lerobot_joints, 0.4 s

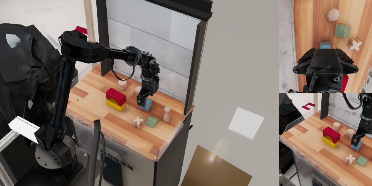R joints -11 24 15 3 52 73, 333 -72 48, -1 1 -100, -100 -6 1, 50. Camera -285 -423 843, 58 35 -74, 52 -85 0
{"j1.pos": -10.5, "j2.pos": 24.5, "j3.pos": 15.1, "j4.pos": 2.6, "j5.pos": 51.9, "j6.pos": 72.9, "grip.pos": 89}

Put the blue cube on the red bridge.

{"j1.pos": -10.6, "j2.pos": 25.8, "j3.pos": 16.1, "j4.pos": 2.8, "j5.pos": 49.5, "j6.pos": 72.6, "grip.pos": 90}
